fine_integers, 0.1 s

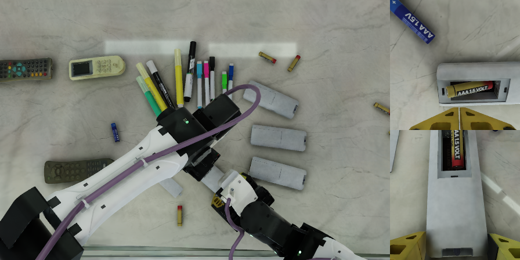R 186 -59 14, 53 53 -67, 72 -70 1, 45. L 251 16 56, 1 -2 -100, -66 -75 1, 0. Camera 151 -1 847, 20 1 -98, 0 -100 -1
18577,-5892,1394,-24072,-10187,-10841,4456,25144,1607,5621,29275,-11010,165,0

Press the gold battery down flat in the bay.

18582,-5893,1397,-24075,-10169,-10844,3486,25148,1703,3904,29341,-11034,-85,0
